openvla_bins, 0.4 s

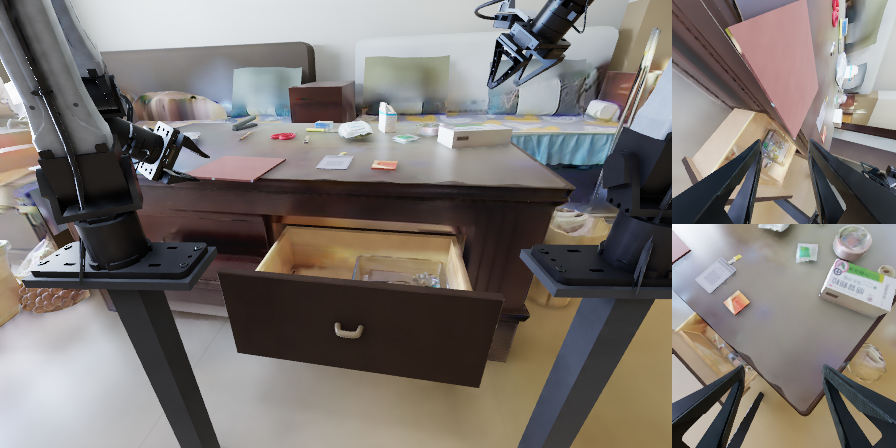R 334 -282 599, -28 53 80, 85 -25 46, 83. L -289 -120 639, 51 19 84, 44 -90 -6, 51. Camera 225, -3 -89 -46

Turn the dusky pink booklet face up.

128 128 128 128 128 128 216 135 149 148 135 132 88 112
